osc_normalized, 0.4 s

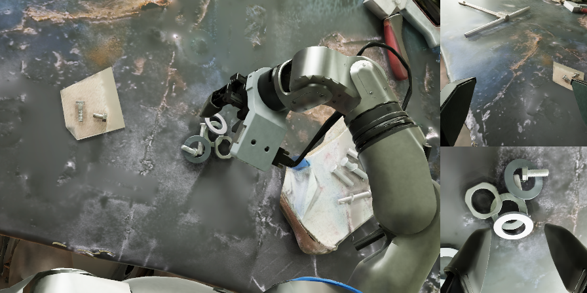R 259 3 31, -27 17 -95, 6 98 16, 46. L 162 341 136, 83 -48 -28, -49 -87 4, 82. Camera 72 245 705, 21 -34 -92, 27 -88 39

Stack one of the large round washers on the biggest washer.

[-0.003, 0.003, -0.025, 0.000, 0.000, 0.000, -0.14, 0.000, 0.000, 0.000, 0.000, 0.000, 0.000, -1.00]
